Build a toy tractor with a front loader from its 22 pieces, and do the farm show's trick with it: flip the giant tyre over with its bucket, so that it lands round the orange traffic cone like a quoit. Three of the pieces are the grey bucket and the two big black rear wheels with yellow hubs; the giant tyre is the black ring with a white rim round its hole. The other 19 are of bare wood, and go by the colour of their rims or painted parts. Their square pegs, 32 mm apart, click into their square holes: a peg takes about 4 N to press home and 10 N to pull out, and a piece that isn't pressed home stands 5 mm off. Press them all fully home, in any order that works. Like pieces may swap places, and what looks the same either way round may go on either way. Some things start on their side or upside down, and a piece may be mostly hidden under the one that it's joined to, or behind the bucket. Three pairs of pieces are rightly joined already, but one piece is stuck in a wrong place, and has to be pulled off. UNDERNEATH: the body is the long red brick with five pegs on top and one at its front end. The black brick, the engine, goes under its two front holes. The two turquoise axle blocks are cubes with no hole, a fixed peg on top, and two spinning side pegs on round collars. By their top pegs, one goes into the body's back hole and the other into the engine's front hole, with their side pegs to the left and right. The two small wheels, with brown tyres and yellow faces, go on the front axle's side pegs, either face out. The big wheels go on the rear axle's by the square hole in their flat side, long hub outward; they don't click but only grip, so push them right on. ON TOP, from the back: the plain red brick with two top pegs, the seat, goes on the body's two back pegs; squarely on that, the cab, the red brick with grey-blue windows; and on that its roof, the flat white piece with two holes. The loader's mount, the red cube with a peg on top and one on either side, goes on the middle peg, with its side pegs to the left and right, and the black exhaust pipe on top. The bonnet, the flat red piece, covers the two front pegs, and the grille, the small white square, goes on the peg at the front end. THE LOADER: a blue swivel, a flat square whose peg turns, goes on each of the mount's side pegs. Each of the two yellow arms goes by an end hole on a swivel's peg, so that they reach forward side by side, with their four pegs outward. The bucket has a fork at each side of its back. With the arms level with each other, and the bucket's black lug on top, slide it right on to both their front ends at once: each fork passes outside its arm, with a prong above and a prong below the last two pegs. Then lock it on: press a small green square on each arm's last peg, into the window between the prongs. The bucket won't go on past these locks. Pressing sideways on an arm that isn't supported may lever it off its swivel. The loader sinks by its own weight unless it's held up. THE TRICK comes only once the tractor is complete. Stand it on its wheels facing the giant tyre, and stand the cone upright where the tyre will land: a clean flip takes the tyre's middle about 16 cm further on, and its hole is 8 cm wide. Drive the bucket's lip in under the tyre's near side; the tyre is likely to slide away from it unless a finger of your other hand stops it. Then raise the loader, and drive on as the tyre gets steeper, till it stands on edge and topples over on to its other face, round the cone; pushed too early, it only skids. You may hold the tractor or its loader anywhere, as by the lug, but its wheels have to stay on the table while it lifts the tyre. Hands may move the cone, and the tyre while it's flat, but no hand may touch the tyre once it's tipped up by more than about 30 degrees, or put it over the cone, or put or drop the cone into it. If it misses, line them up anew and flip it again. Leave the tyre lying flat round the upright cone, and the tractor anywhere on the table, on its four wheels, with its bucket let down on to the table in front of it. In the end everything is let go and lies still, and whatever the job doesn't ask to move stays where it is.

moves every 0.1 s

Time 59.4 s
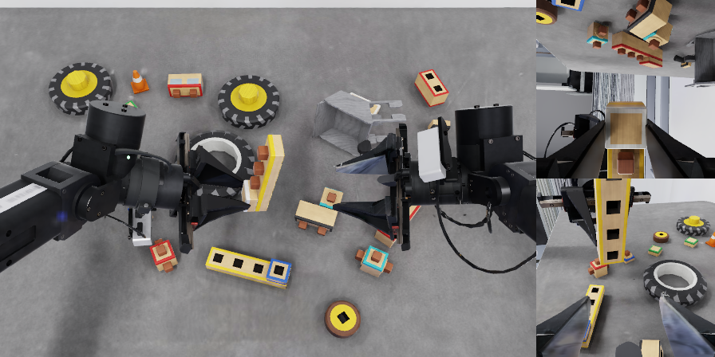C559 R524634328406531512513501599054 L497637325591541509489503599031

R482497499500489506500 L505488501504503493490
R482498499499489506500 L503491499502502496490
R481499498499490506500 L502493498501502497490
R485498498499492506500 L502493498501502497490
R490498499499494504500 L502493498501502498490
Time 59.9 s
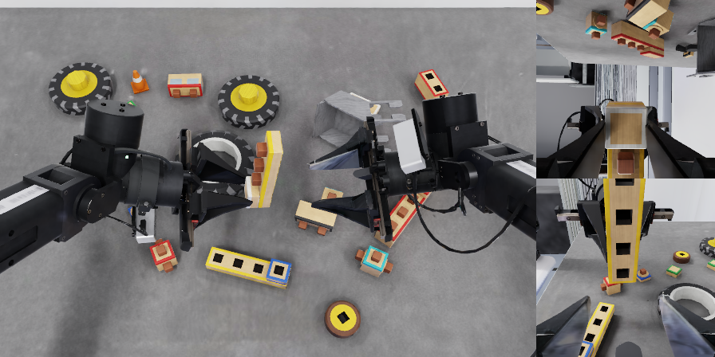C559 R516633328403523497497500600054 L498636325593536508491501600031

R492499499499496503500 L501495499
R492501498499496502500 L501496499
R492501498499496502500 L501497500
R492501498498497502500 L500498500
R491501498499497503500
